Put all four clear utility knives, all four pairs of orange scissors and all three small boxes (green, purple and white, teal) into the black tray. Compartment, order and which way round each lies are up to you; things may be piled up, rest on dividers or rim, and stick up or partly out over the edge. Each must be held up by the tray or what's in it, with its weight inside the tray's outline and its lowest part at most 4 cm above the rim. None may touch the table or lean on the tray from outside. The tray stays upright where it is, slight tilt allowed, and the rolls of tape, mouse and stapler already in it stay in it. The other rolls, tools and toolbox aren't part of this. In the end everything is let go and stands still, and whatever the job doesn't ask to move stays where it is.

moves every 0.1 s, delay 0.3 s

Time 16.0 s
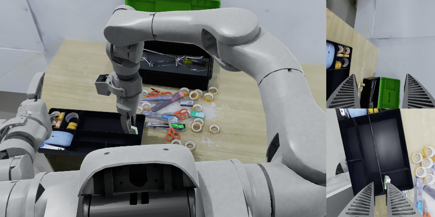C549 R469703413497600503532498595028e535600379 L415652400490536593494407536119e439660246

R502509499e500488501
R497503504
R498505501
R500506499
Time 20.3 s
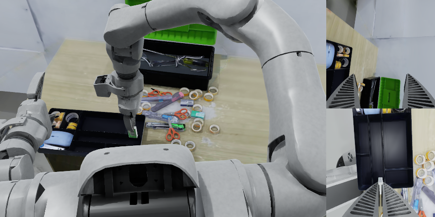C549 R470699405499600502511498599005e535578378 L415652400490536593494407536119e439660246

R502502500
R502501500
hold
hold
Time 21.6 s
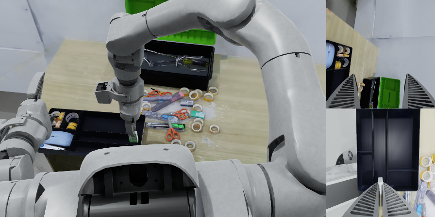C549 R471706405498600501509499600005e535581378 L415652400490536593494407536119e439660246

R499503501501500499523
R500500500500500500514
hold
hold
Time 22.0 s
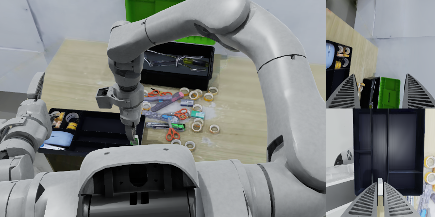C549 R470709405499600502509498600025e535584379 L415652400490536593494407536119e439660246

hold
hold
hold
hold
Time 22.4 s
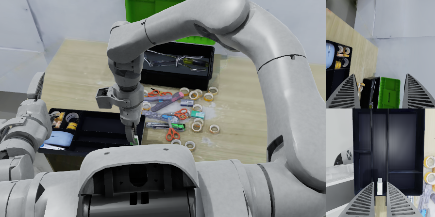C549 R471709404499600501509499600026e535583379 L415652400490536593494407536119e439660246

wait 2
R500496500
R500491500
R507484506
R513480510
R526482521501502500532
R536486528501503500532
R544491534501503501518
R547496537
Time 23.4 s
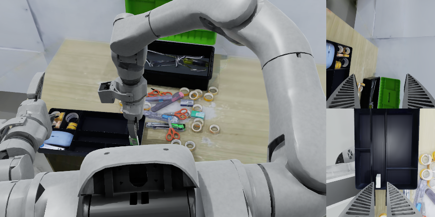C549 R476703408499600501509499600041e540580379 L415652400490536593494407536119e439660246

R550498539501502501500
R549498539501503502500
R546501538501503502500e530509498
R542505535501503502500e525514498
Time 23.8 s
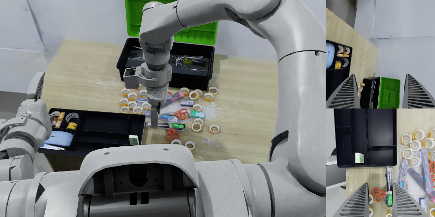C549 R495702422499600502511498599057e552577379 L415652400490536593494407536119e439660246

R532511524
R526513518
R513511510
R505508504
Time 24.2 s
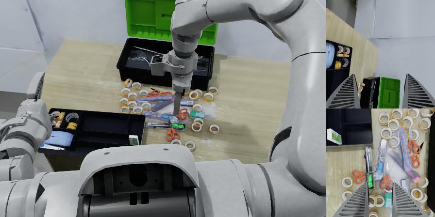C549 R512703435498600503514497599057e561580378 L415652400490536593494407536119e439660246

R501504501
R501502501
hold
hold
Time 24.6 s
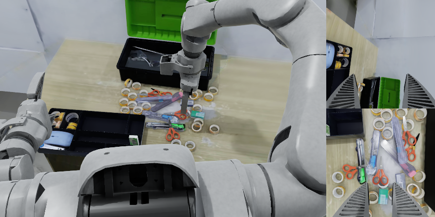C549 R516706437497600503515498599057e563582378 L415652400490536593494407536119e439660246

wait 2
R500505500
R499509500
R499515500500501500500
R499518501
R498518500
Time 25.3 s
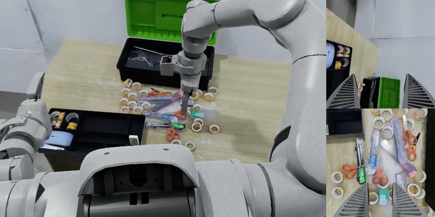C549 R516708437497600503515498599057e562584378 L415652400490536593494407536119e439660246

R497517500
R497513500
R498510500
R498506501
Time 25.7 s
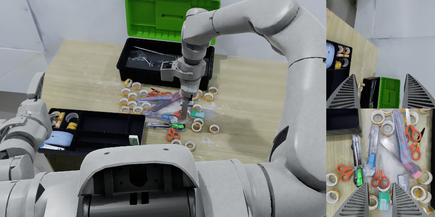C549 R516715438497600503516498599057e562588379 L415652400490536593494407536119e439660246

R498505502
R498503502
R498502501
R498500501500500500495
